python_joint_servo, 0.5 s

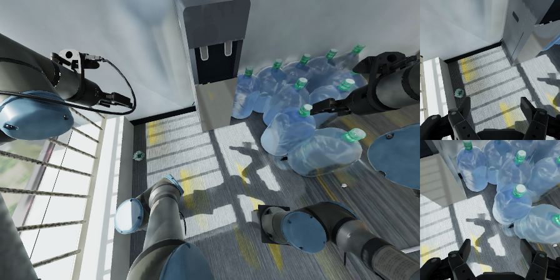R joints -73 -55 -112 -78 82 16, 376 -386 712, 45 -3 -89, -3 -100 2, 87. L joints -47 -54 -111 -84 73 40, 374 380 724, 47 1 -88, -1 -100 -1, 88. Camera 53 -8 1061, 48 7 -87, 7 -100 -4
right.servo_j([-1.275, -0.956, -1.963, -1.366, 1.432, 0.287])
right.gripper.move(0.087)
left.servo_j([-0.812, -0.943, -1.935, -1.470, 1.274, 0.705])
left.gripper.move(0.088)

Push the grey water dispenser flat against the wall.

finish()
